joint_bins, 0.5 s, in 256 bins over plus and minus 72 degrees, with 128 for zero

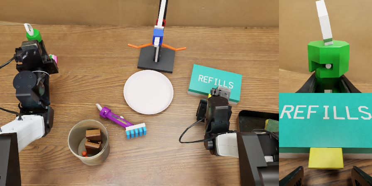R joints 3 100 28 32 15 10, 387 -274 31, 77 -21 -60, -25 -97 2, 57. L joints 3 96 40 60 -9 0, 475 297 241, 98 20 7, 20 -98 1, 24. Camera -2 -2 867, 46 -1 -89, 1 -100 1

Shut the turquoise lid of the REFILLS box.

132 109 121 116 130 130 157 128 128 128 128 128 128 0
